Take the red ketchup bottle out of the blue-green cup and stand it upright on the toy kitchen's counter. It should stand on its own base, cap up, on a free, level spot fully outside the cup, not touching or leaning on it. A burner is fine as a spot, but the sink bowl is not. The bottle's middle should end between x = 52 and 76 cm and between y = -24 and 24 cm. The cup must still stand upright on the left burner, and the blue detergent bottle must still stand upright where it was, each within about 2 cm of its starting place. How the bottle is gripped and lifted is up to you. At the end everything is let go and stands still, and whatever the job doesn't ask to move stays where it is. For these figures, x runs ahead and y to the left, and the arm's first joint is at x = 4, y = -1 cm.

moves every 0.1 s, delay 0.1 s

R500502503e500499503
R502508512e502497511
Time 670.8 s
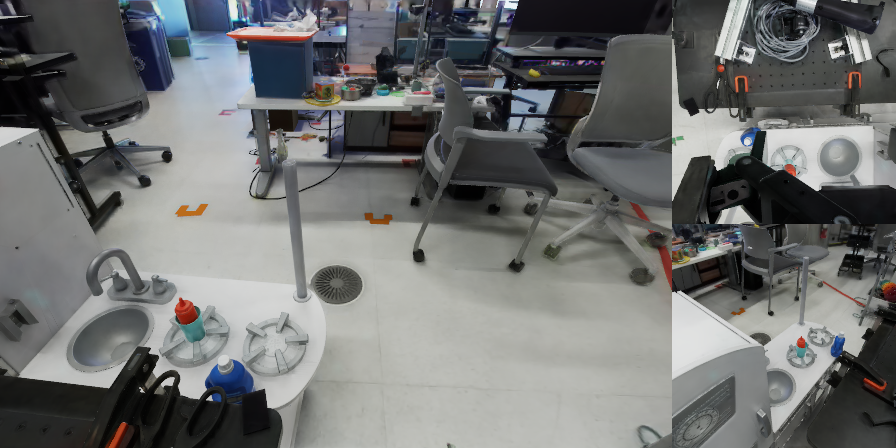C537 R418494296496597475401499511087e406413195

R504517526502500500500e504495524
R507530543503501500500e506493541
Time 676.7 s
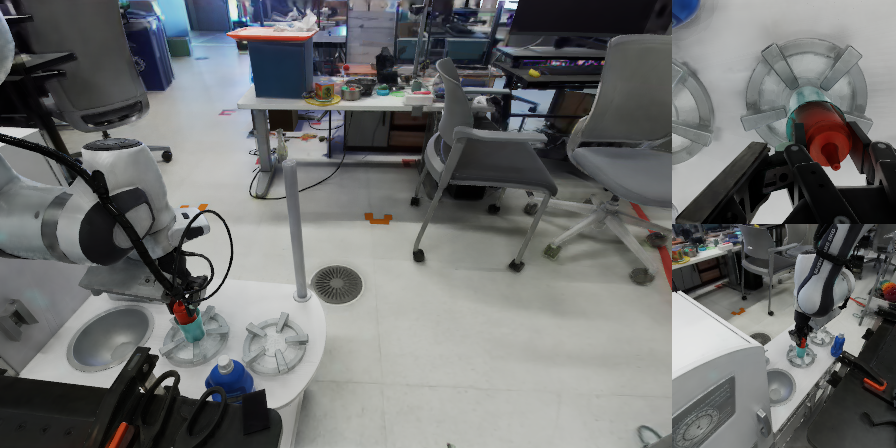C537 R427630354499600500401499516034e419470292

R500444488
R500444487
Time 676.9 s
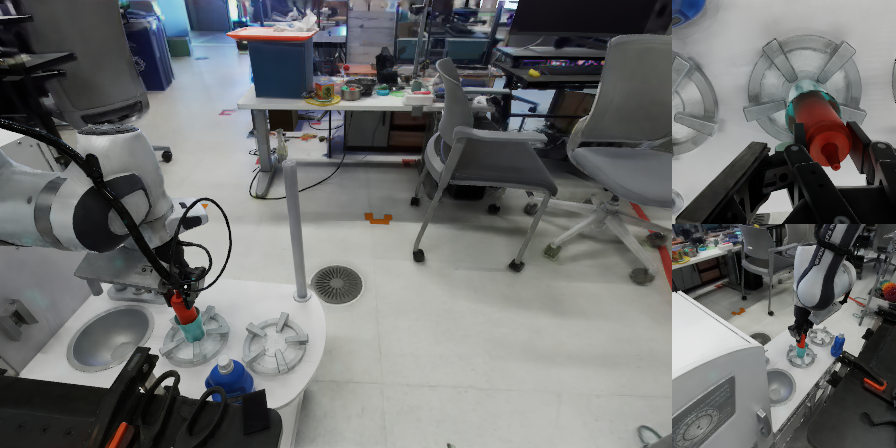C537 R427623355499600500401499516034e419465291

R500453487
R500462489
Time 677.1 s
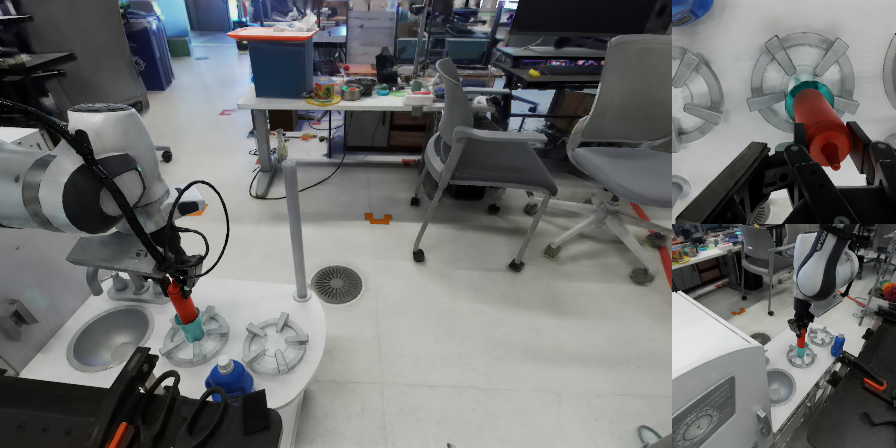C537 R427617355499600500401499516034e418460289

R500474488
R500483488
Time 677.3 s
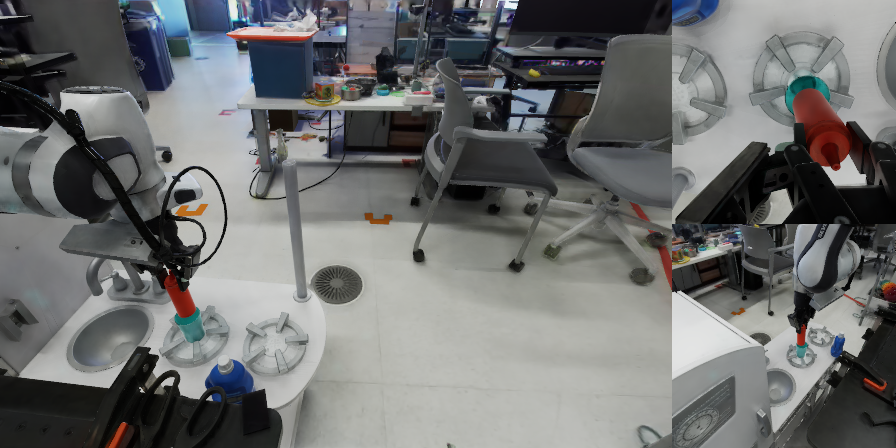C537 R427613356499600499401499516034e418457288

R500488487
R500491488
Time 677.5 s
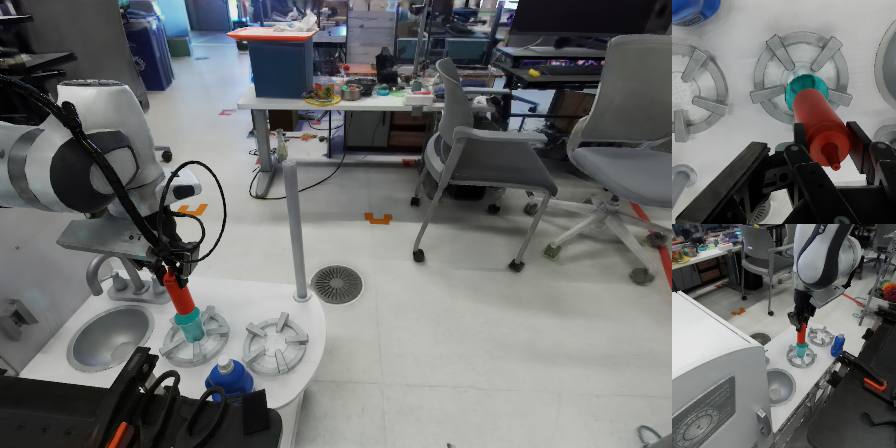C537 R427613355499600499401499516034e418457287

R500490489
R500490490
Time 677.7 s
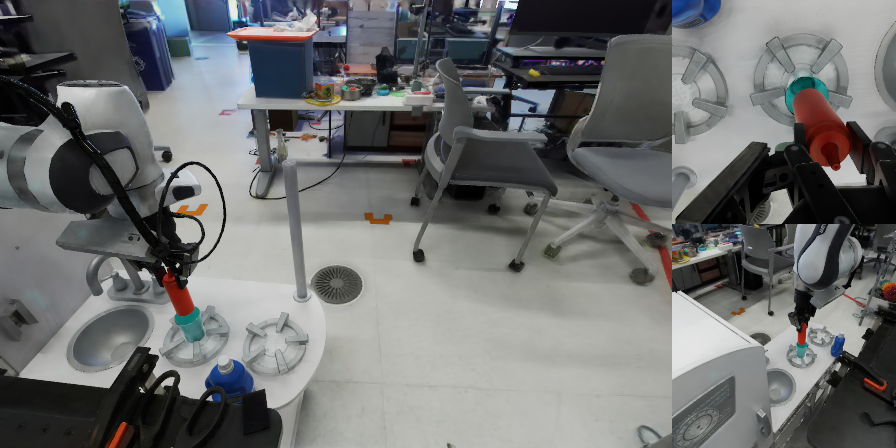C537 R427613355499600499401499516034e418456287

R500490491
R501492493
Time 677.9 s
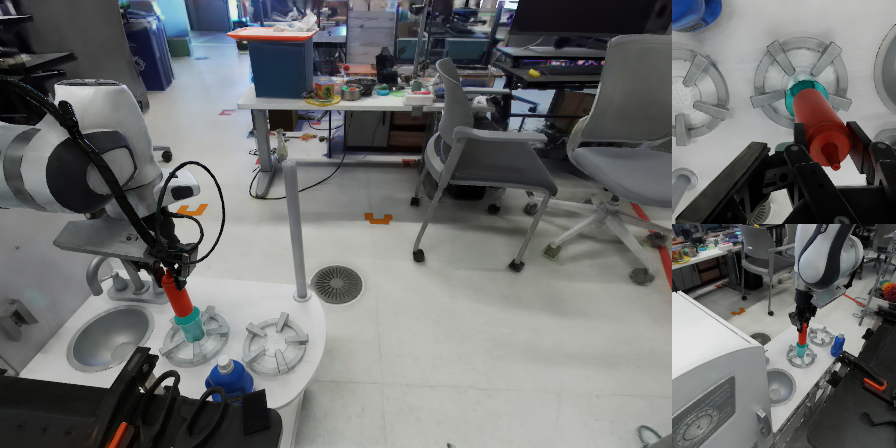C537 R426612353499600498401499516034e418455287

R501494496
R501498498
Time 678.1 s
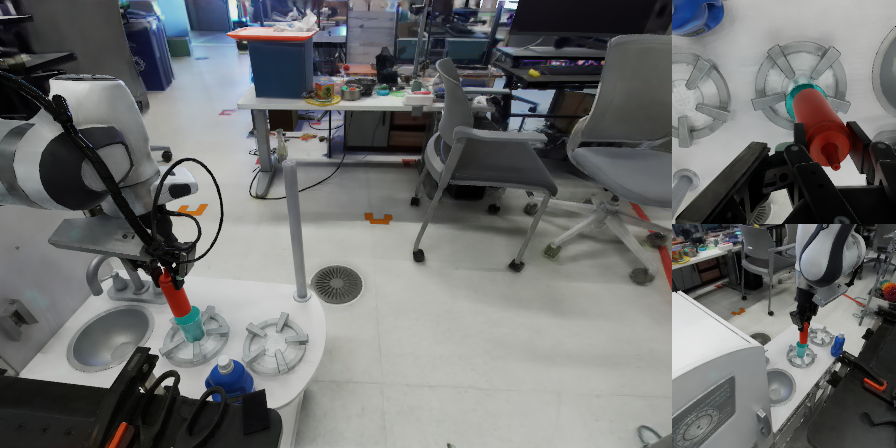C537 R427610352499600498401500516034e418454286

hold
R500503501
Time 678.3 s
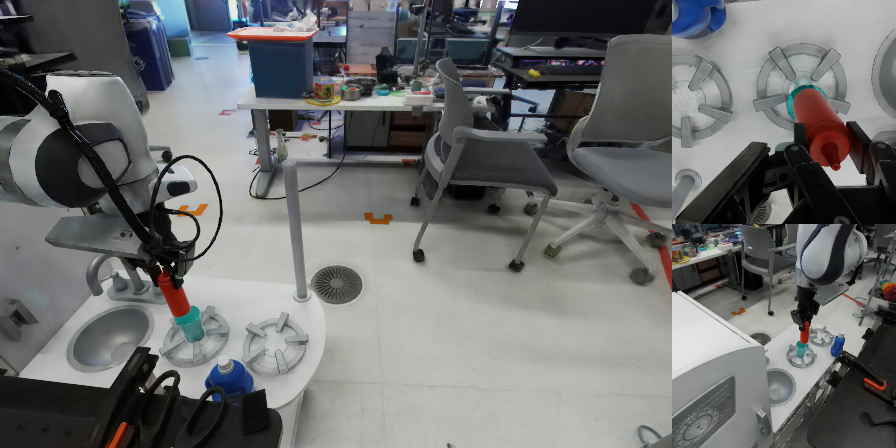C537 R427610352499600498401500516034e418453285

R500503501
R500503502
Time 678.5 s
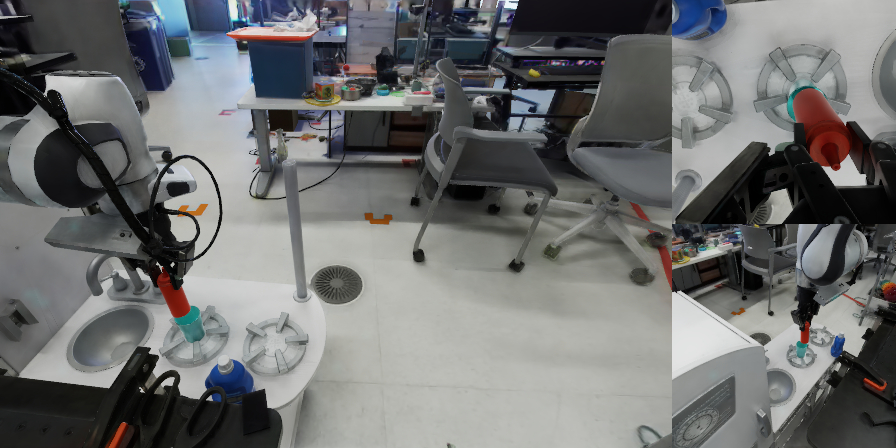C537 R427610352500600498401500516034e418453286

R501503502
R501503502
R501503502
R500503502
R500503502
R509502509501499500490
R518502515
R529502524
R537503530
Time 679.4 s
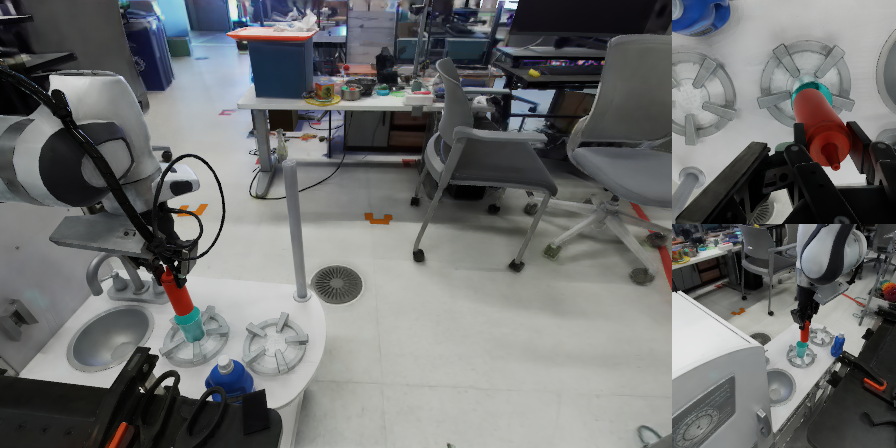C537 R430610354500600498401501517034e419454286

R535504527
R536508529
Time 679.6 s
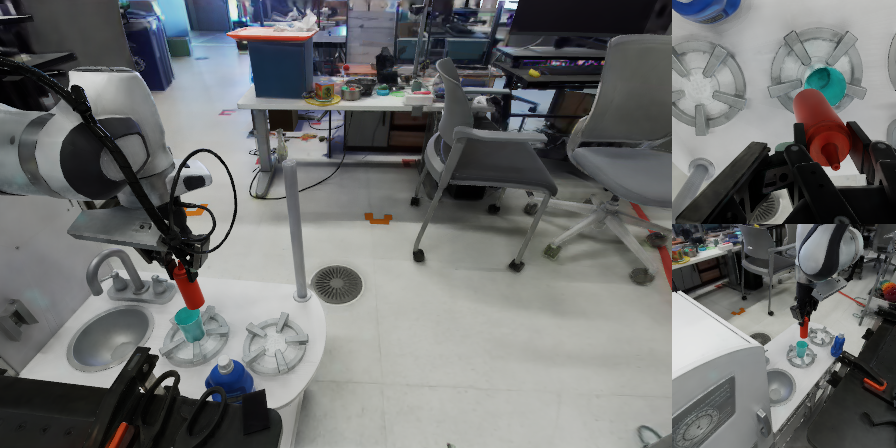C537 R435609358501600499402501517034e421456286

R537512530
R531513527500497501490
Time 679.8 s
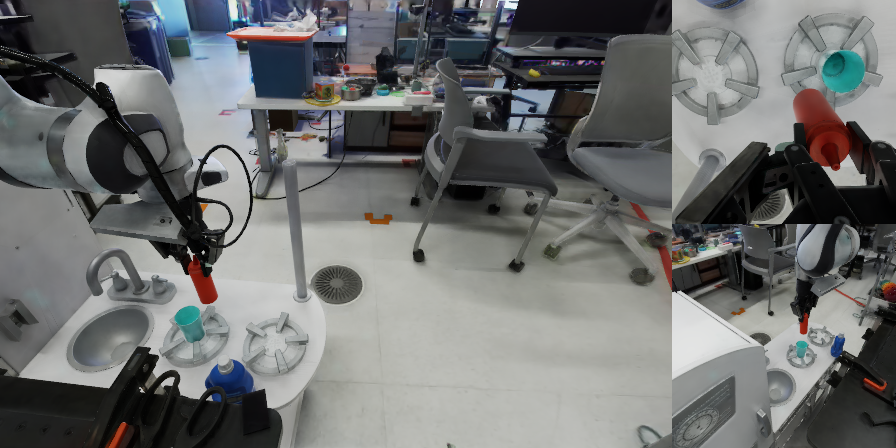C537 R440610361501600498402501518034e423458287

R529522527501497501490
R527531526501497501490
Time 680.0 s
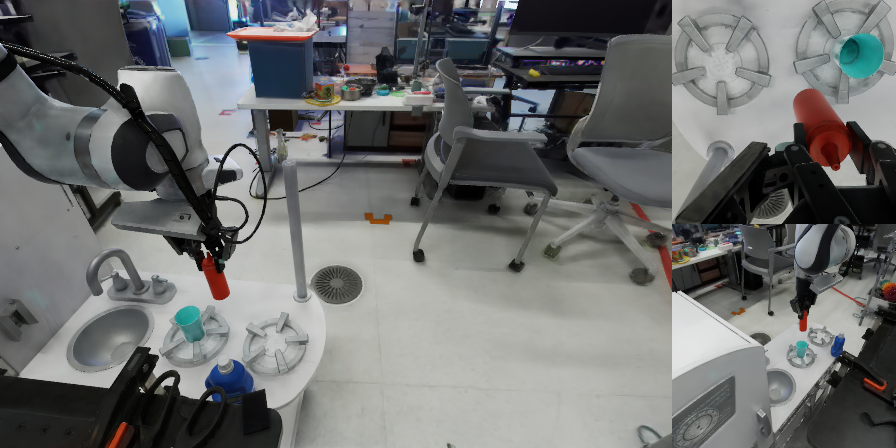C537 R445611364501600498402501518034e425462288

R522530522501497502490
R518538518500497502490
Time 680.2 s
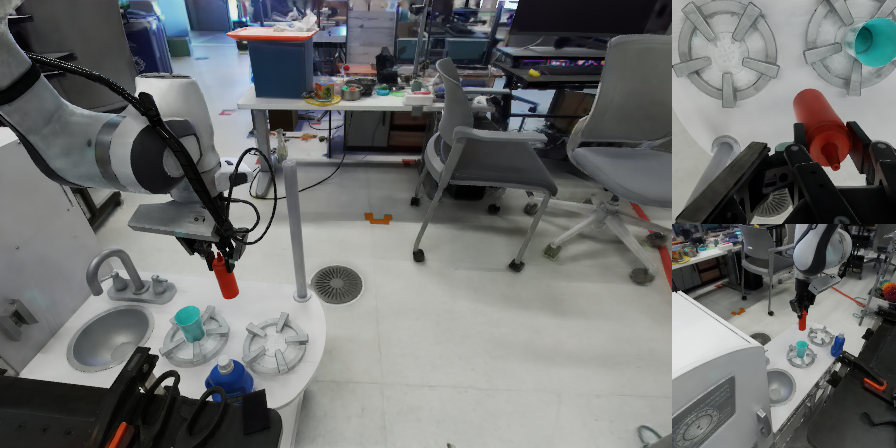C537 R448615367501600499402502518034e426466290

R513544515500497502490
R509540513501497502490
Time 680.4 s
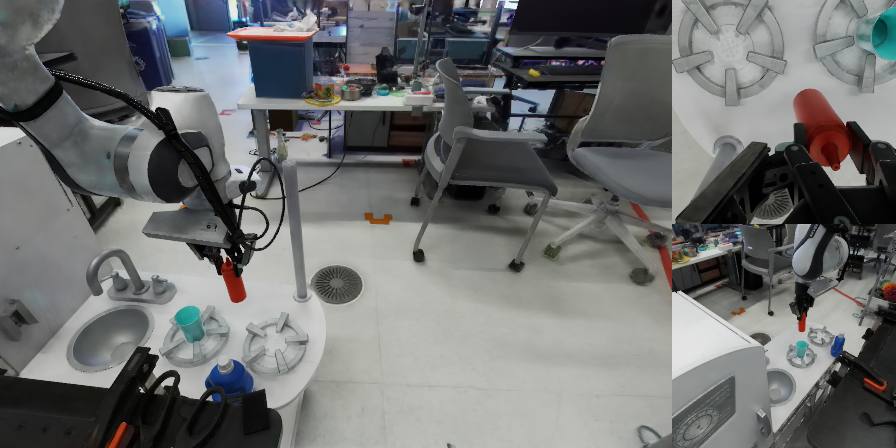C537 R450621368501600498402502518034e428472291

R506541511501497502490
R505541510501497502490
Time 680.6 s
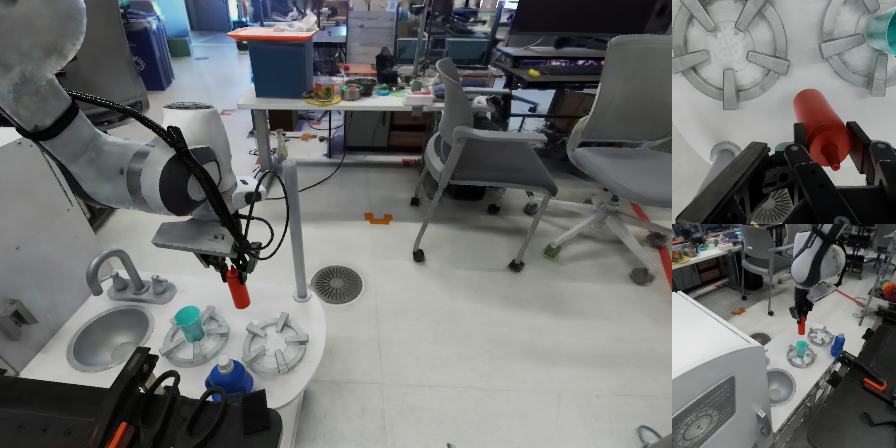C537 R450627368501600497402502518034e428477292

R505535511502497502490
R505530511502497502490
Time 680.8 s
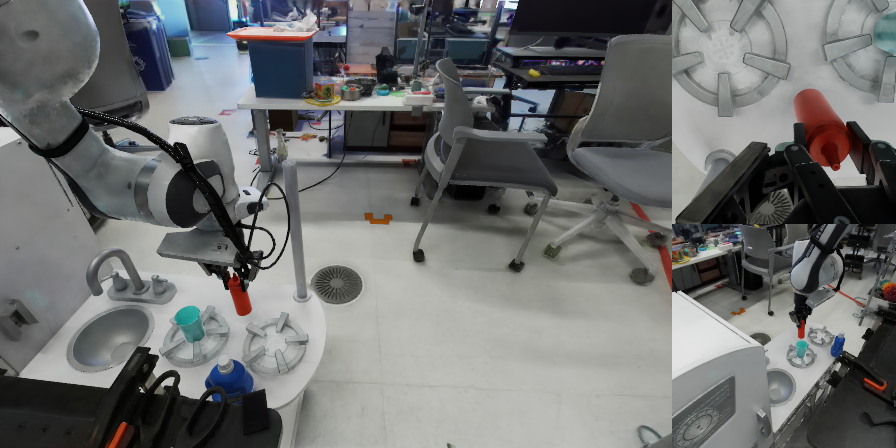C537 R450632368501600497402502517034e428482293

R505522510502498501490
R505515510502498501490
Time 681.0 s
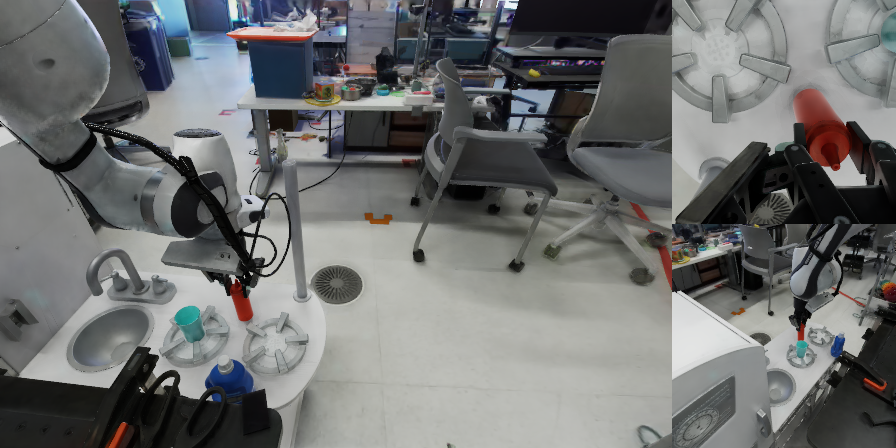C537 R450636368501600497401502517034e428485293

R504508509502498501490
R504507507502498502490
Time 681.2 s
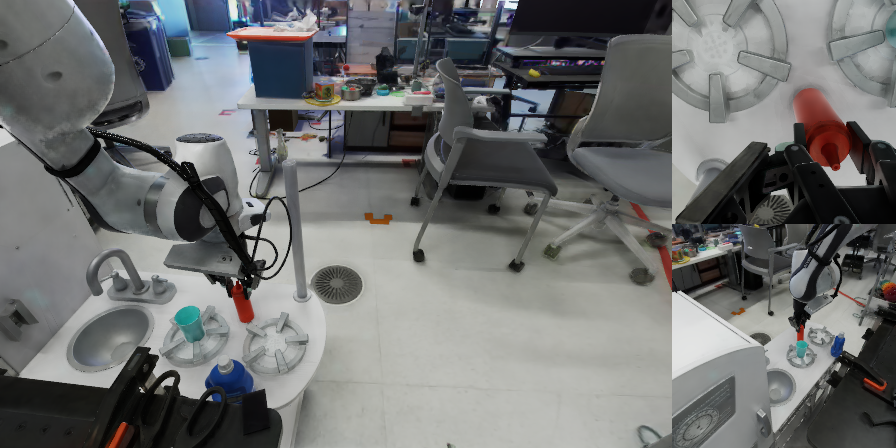C537 R450636369501600497401502517034e428487294

R503507505502498502540
R503507505502498502540
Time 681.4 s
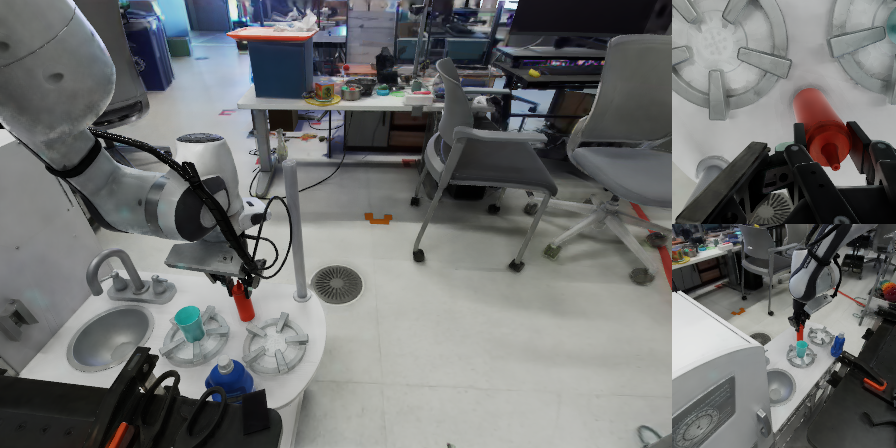C537 R450636370501600498401502517034e428487294

R503507504502498502540
R503506505502498502540
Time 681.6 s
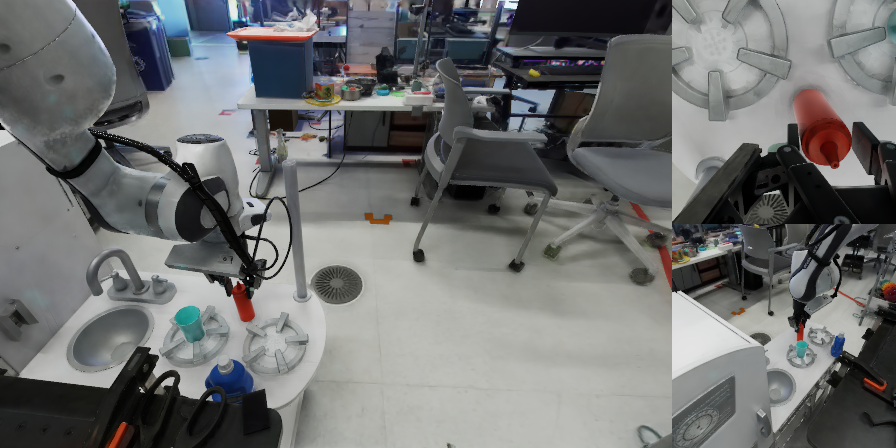C537 R451637369501600497401502517053e429488294

R502497502502498502534
R500489499502499501525
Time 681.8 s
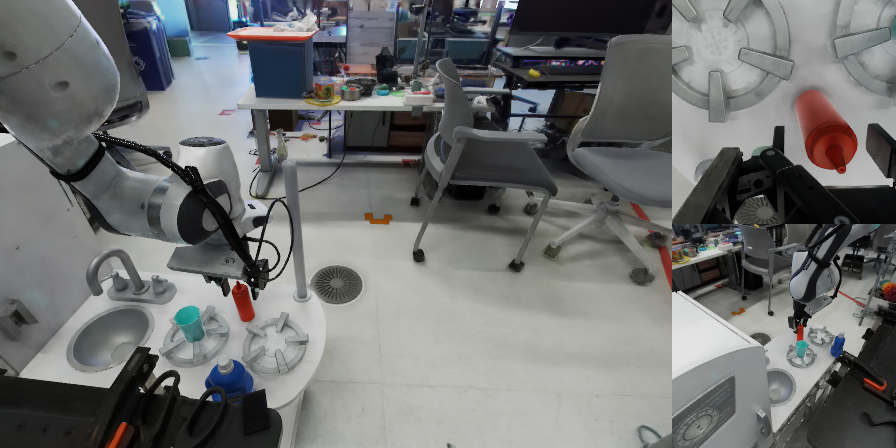C537 R451638369501600498401501516072e429489293

R499471497501499501515
R496456494501499501505
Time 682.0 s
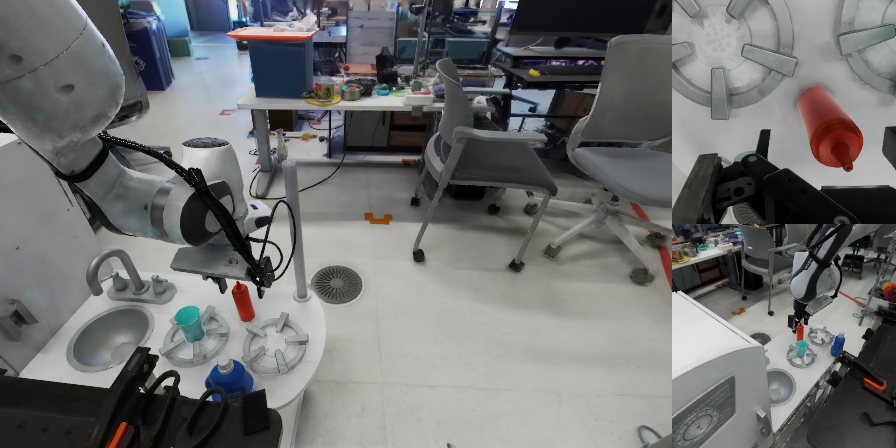C537 R452637370501600499401501516088e430488293

R494438490
R493425485
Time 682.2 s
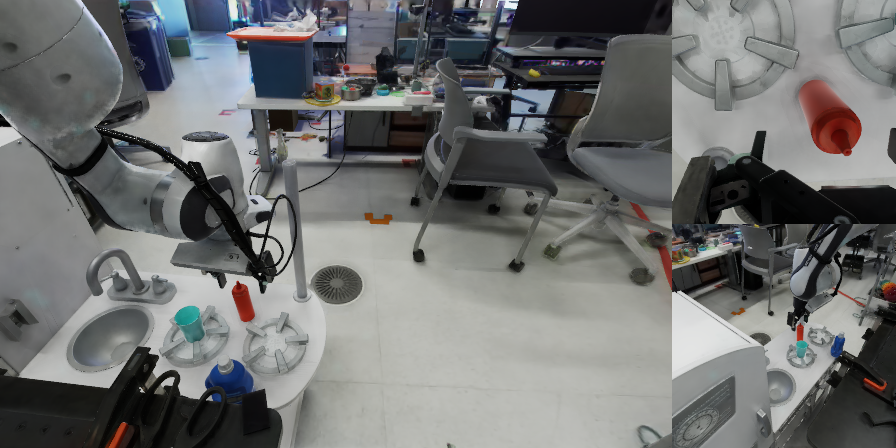C537 R452632372501600500401501515087e430484293

R493427480
R492433476
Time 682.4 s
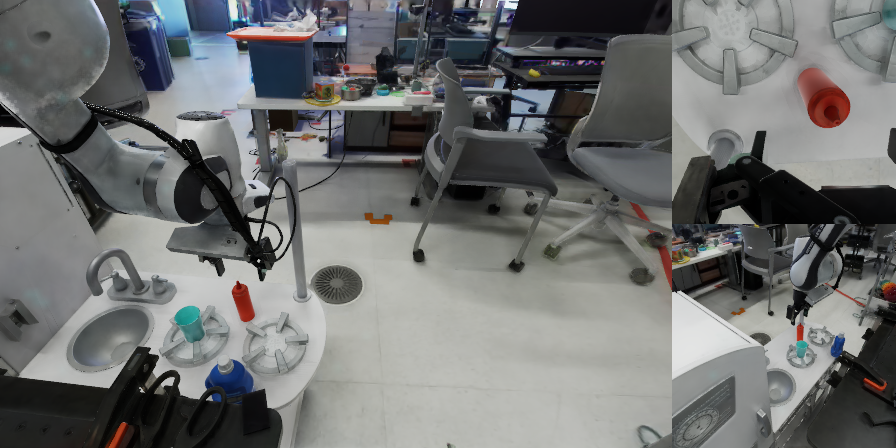C537 R453623373501600502401501515087e430476292

R491453474497500501500
R491470475496500501500
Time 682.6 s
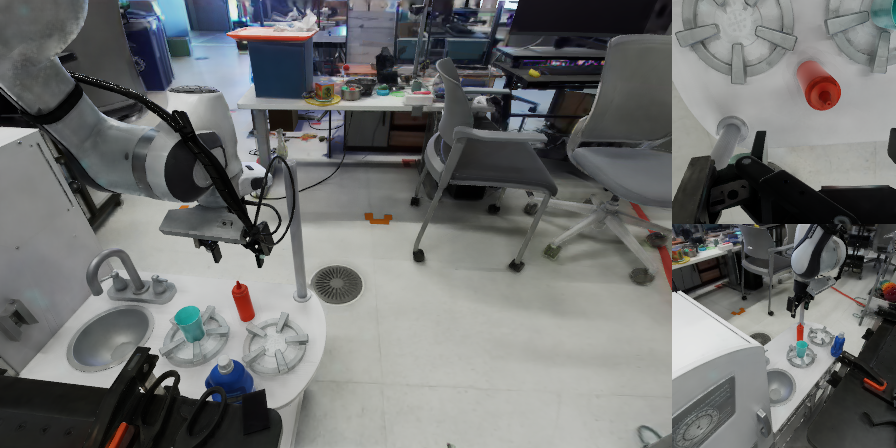C537 R453615372501600502401501515087e429470290

R491484477497500501500
R492490480497500501500
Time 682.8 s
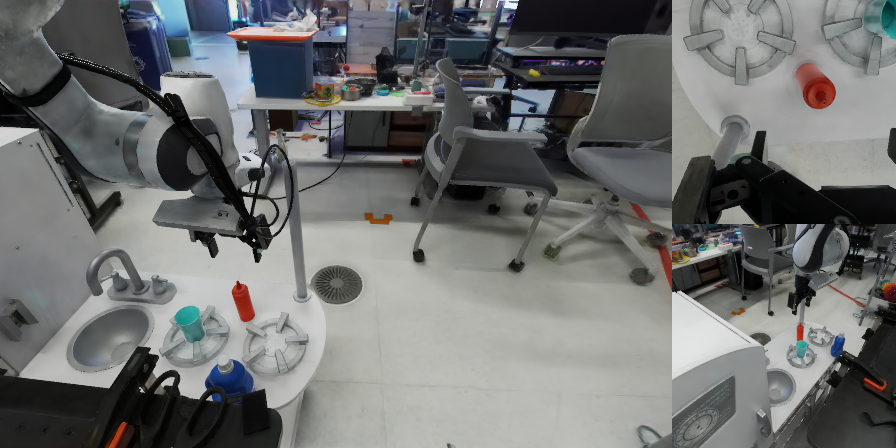C537 R452613370501600501401501515087e429467289

R493492483
R494491486
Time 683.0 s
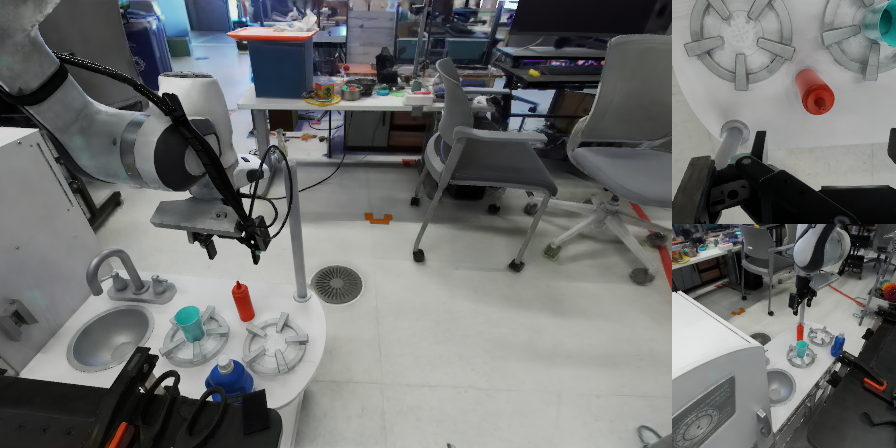C537 R452613369501600500401500515087e429466289

R495490489
R496492491
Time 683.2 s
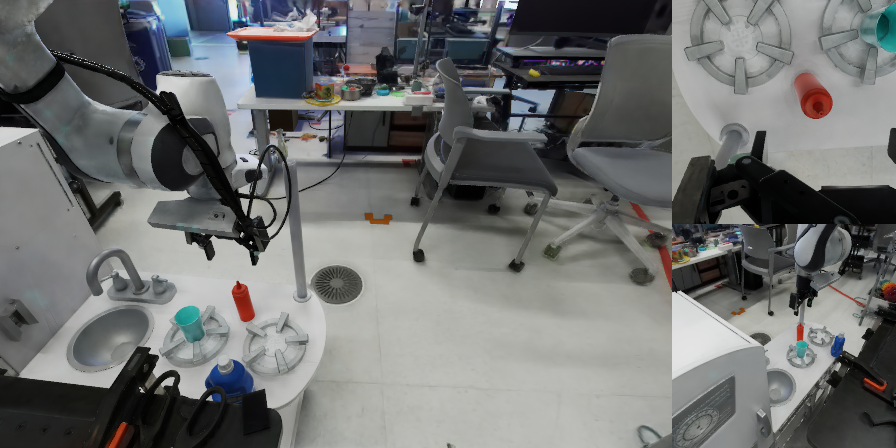C537 R451612368500600500401500515087e429465288

R497496493
R498500495
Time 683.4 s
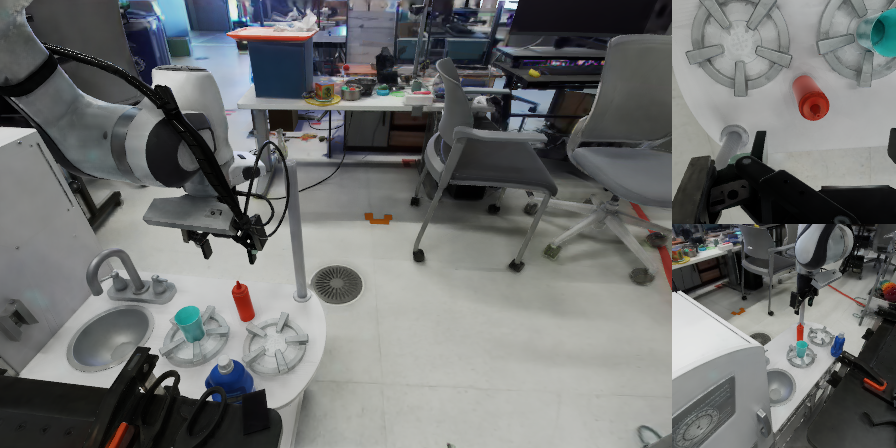C537 R451610367500600500401500515087e429463288

R500502498
R500503500
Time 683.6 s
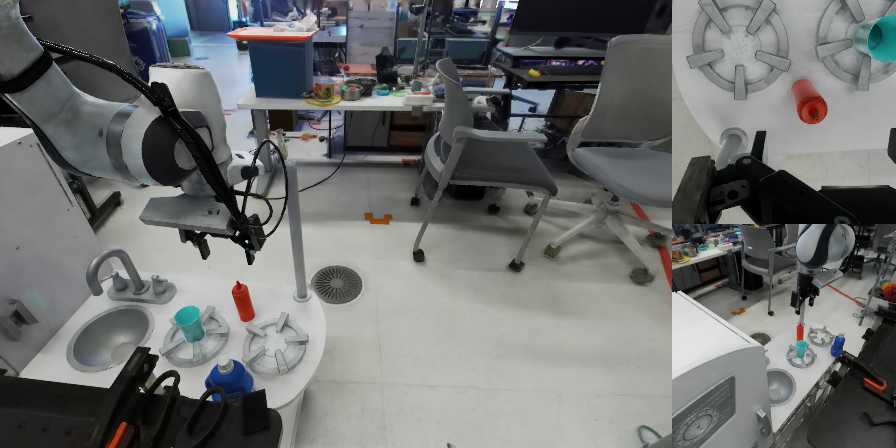C537 R450610366500600499401500515087e429462288

R501503502
R501502503
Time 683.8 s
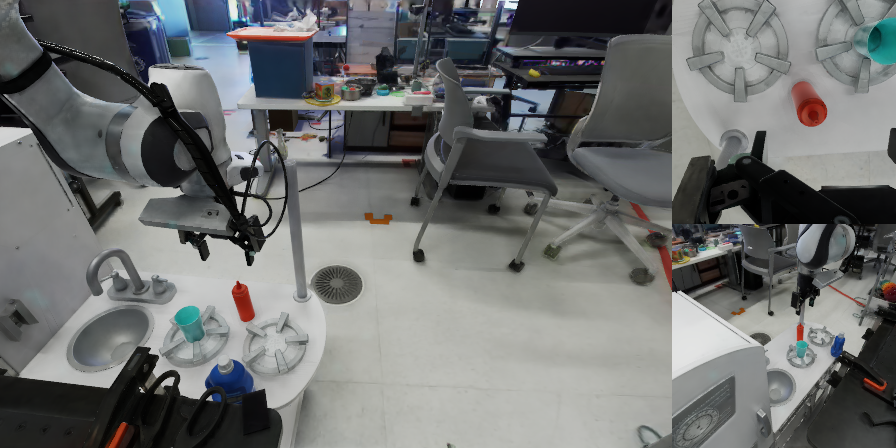C537 R450610366500600499401500515087e429462288

R501502503
R501502503
R501502503
R501502503
R501502503
R501502503
R501502503
R501503502
R501503501
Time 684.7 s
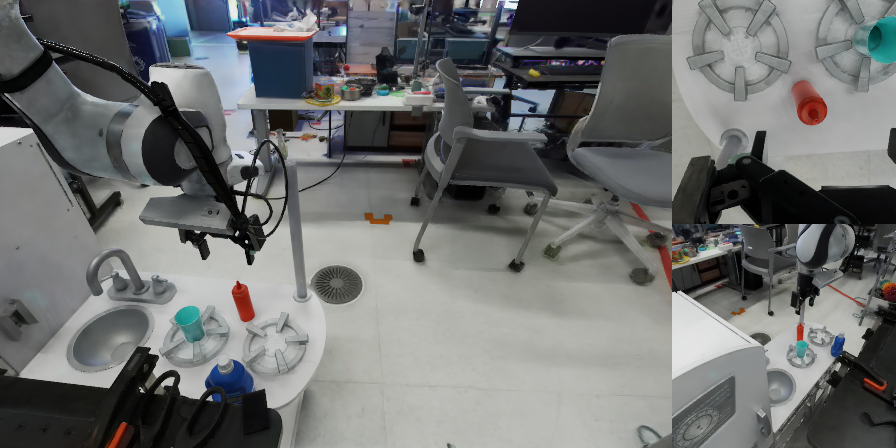C537 R450610366500600499401500515087e429462288

R500503501
hold
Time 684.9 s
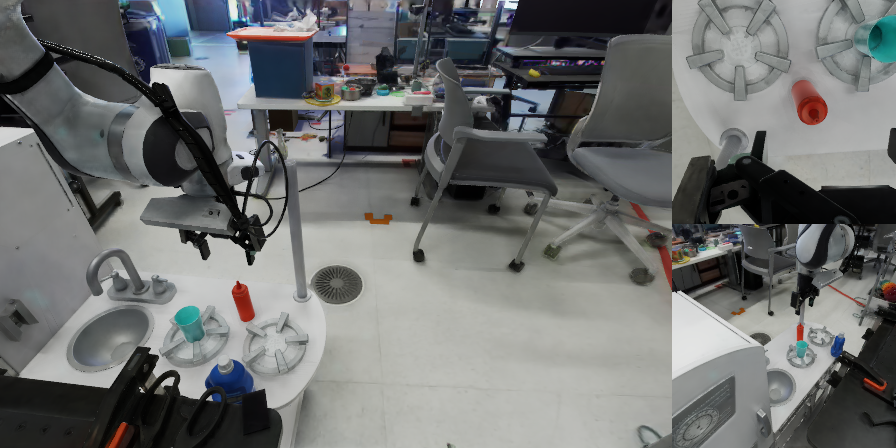C537 R450611366500600499401500515087e429463288

hold
hold
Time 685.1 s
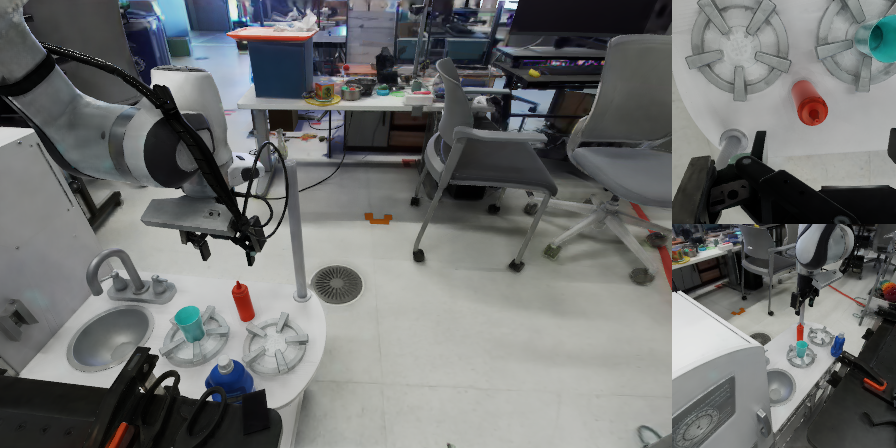C537 R450611366500600499401500515087e429463288

hold
hold
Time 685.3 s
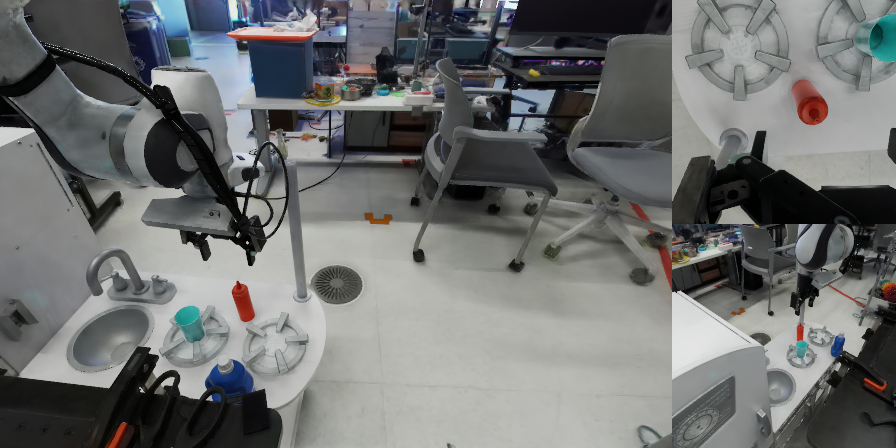C537 R451611366500600499401500515087e429463288

done
